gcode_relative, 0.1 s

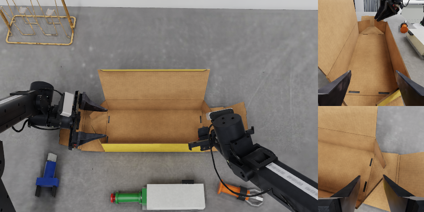R 328 -155 82, 67 17 -72, 24 -97 -1, 38. L 345 147 72, 2 -95 -32, -100 -2 0, 74. Camera 1 -3 853, 45 -1 -89, 1 -100 1

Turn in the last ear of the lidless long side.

T1 G91 G1 X1.2 Y-0.6 Z-1.5 A0.1 B0.0 C-3.2 S61.6
T2 G91 G1 X0.8 Y0.0 Z0.0 A0.0 B0.0 C0.0 S75.1
